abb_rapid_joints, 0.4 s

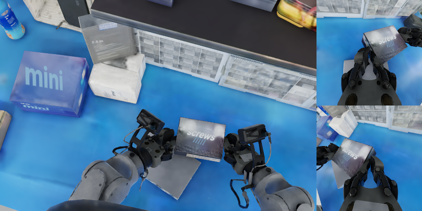R joints -85 -84 97 -102 -57 -33 52, 461 -149 88, 64 61 -46, 52 -79 -32, 0. L joints 94 -99 -74 -103 82 -12 -34, 431 -5 87, 72 -52 -46, -42 -85 31, 0. Camera 183 -21 1004, 34 8 -94, 24 -97 0
T_ROB_R: MoveAbsJ [-85.5,-84.5,97.2,-101.6,-56.9,-33.0,52.5], vmax, fine, tool0;
T_ROB_R: g_MoveTo 0.0;
T_ROB_L: MoveAbsJ [94.1,-99.4,-73.7,-102.8,82.1,-12.3,-34.3], vmax, fine, tool0;
T_ROB_L: g_MoveTo 0.0;

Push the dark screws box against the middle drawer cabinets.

T_ROB_R: MoveAbsJ [-78.4,-81.7,99.5,-93.3,-53.9,-35.6,52.2], vmax, fine, tool0;
T_ROB_L: MoveAbsJ [81.8,-100.8,-70.3,-90.6,79.2,-11.3,-33.8], vmax, fine, tool0;
